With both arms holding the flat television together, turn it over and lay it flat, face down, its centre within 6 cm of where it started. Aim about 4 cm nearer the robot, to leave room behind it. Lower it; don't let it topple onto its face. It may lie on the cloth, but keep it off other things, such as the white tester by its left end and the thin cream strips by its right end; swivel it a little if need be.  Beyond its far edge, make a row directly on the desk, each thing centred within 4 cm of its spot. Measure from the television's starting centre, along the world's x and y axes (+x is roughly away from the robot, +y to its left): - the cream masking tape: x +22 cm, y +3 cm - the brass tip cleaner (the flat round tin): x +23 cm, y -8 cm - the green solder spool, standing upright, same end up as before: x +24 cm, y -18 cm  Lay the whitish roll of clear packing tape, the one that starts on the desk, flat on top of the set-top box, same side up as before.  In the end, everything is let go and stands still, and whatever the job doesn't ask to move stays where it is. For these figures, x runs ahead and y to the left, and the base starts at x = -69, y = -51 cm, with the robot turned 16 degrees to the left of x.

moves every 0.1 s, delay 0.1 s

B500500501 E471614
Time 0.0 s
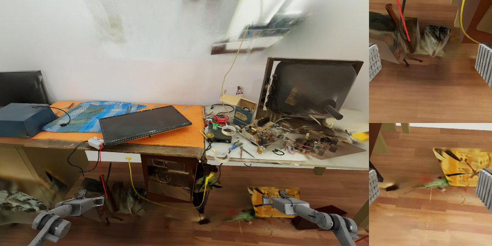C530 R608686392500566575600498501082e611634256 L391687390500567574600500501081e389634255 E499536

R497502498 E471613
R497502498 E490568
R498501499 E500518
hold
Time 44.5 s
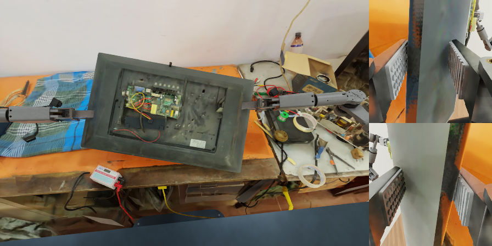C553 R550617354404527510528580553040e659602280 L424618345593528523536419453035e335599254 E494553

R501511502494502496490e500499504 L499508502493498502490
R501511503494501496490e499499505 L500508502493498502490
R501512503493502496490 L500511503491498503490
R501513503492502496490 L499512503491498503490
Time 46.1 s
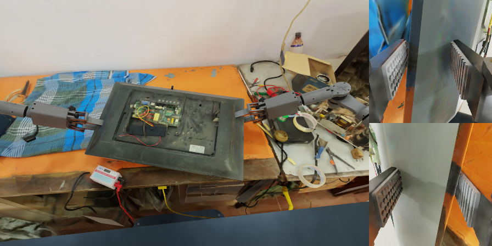C553 R551635356413550502549586516046e661595292 L422637348585551512552415490038e335594267 E494553

R500505502498500498490 L500503502497499501490
R501504502498500498490 L500502502496500501490
R501504502498500498490 L501502503496500501490
R500504501498500499490 L501502503
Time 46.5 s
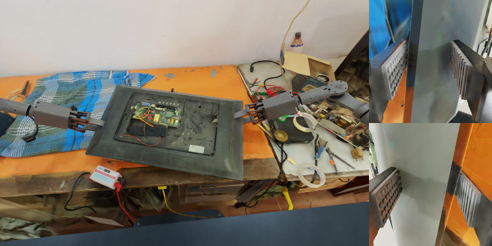C553 R551638357415553501552585511046e660594294 L422640349584554509554416495038e336593270 E494553

R500504501498500499490 L500502502498499501490
R500504501498500498490 L500502502497499501490
R500503501 L501502502497500500490
R501503502498500499490 L501502502497500501490
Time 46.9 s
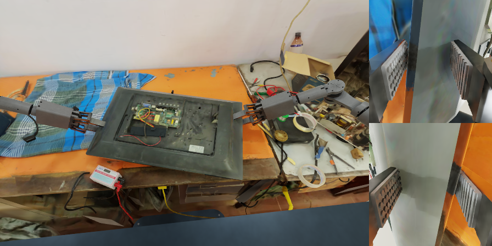C553 R551639357416554499554584508046e659593296 L422642349583555507555417498038e337593272 E494553

R501504502498500498490 L501502502497500501490
R500504501499500498490 L500502502497499500490
R500502501 L500500502
R501502501499500499490 L501500502498500501490
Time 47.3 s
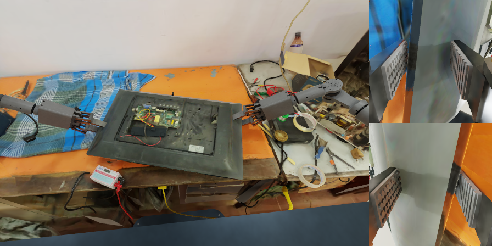C553 R551641357417556498555583505047e659593297 L422643349582556506556417500038e338593274 E494553

R501504501498500499490 L501502502497500501490
R500504501498500499490 L501502502497500501490
R500502501 L500501502
L500499502
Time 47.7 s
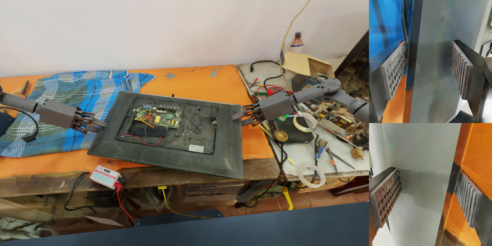C553 R551643357418557497557582502047e658593298 L422644350581558503558419503038e339592276 E494553

L501498501
L501498501
L501498501
L501498501
L500498501
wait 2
R500504499499500499490 L500502502499500500490
R500508497498501499490 L500506503498501500490
R500511497 L501510503
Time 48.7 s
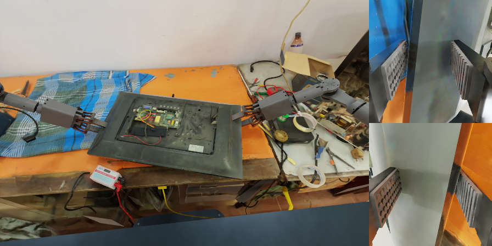C553 R551645357418557497557582501047e658593298 L421647351581558502558419504038e340593278 E494553

R501514497499501500490 L501512503499501499490
R500509498 L501508502
R500509499 L501507502
R500511500 L500510501
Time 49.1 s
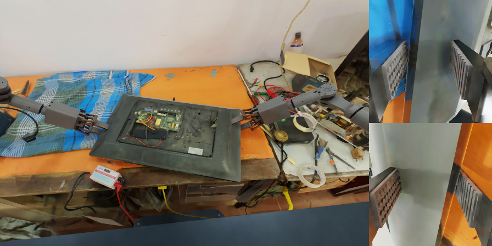C553 R552649357418557497557582500047e657595297 L422651351582558500558418504038e342594280 E494553

R501510500500500499514 L500509500499500501516
R502507500500500497507 L499506500499500503516
R504504500500500494506 L497503500500500507515
R506501500499500491500 L495502500500500509507
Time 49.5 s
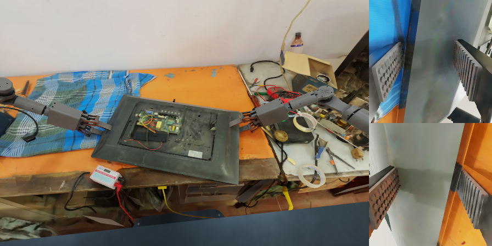C553 R553652356422563497563578501052e657593299 L422652352578563500563422505050e342592281 E494553

R507499500500500489500 L492501500500500511500
R507498501501500489500 L492499500500501511500
R505493501500500491500 L494494500500501509500
R504488501500500492500 L495489500501501508500
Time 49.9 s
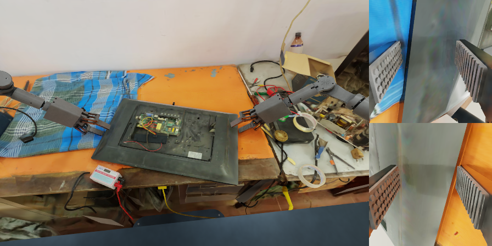C553 R555650357432574497574568501052e659586304 L418650352568573500573432506051e340588283 E494553

R503488500500500494500 L496488500501501507500
R502487500500500496500 L497488500500501504500
R501486500 L499487500500501502500
R502486501500500498500 L498487501501501503500
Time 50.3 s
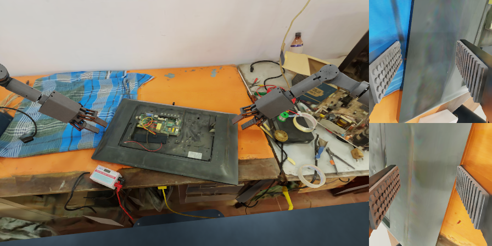C553 R556644357437578497577563502052e660580308 L417645352563577500577437505051e338584285 E494553

R502487501500500497500 L498487501
R501486501 L498486501501501502500e500497503
R501491500500500499500 L499491500e501500502
R501491500 L500490501500500501500
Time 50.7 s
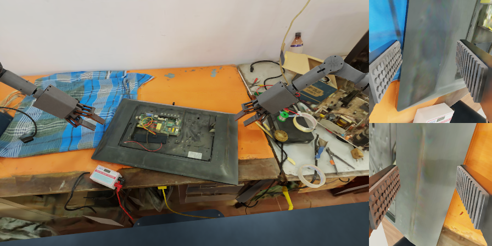C553 R557640357439579497579561503052e661576310 L416640353561579500579439505051e337581286 E494553

R501488500499501499500 L499488500
R501486501 L499486500
R501486501 L499487501501501501500
R502487500500500499500 L499487501
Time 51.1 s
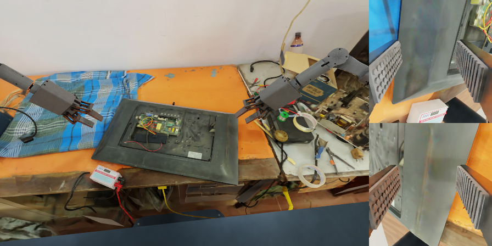C553 R557634357440580497580560502052e662573312 L416635352560580500580440505051e337579287 E494553

R502488500 L499487500
R501487500500501499500 L498487501500500501500
R501486500 L498487501
R501491500e498498503 L499490501
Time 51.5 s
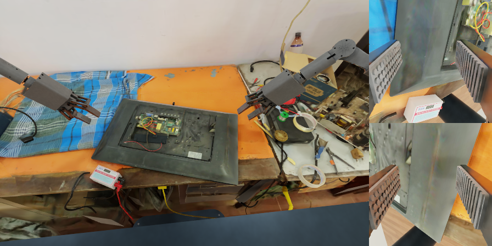C553 R558629357441580497580559502052e662570313 L416630353559581500580441506051e336577288 E494553

R500498501e497503502 L500497500
hold
hold
hold
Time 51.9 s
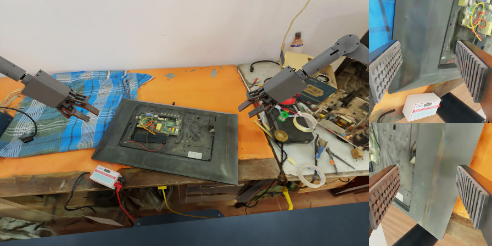C553 R558627358441580498580560502052e662570313 L416629353559581500580441505051e336576289 E494553

hold
R502500500500499499500e500500501
R507500502503497499500e501500499
R512501504506495499500e505501494
R519503505508493497500e507502491
